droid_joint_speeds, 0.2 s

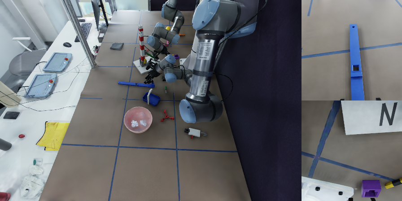R joints 23 -39 85 -134 133 27, 223 -83 81, -62 -30 -73, 44 -90 0, 29. L joints -20 -102 -107 -118 -67 -68, 446 241 75, 62 -6 -79, -12 -99 -2, 48. Camera 360 1117 1016, 3 -58 -82, -100 -4 -2

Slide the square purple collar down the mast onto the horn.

[-0.01, -0.10, 0.11, 0.04, -0.03, 0.03, 0.67, 0.00, 0.00, 0.00, 0.00, 0.00, 0.00, 0.46]
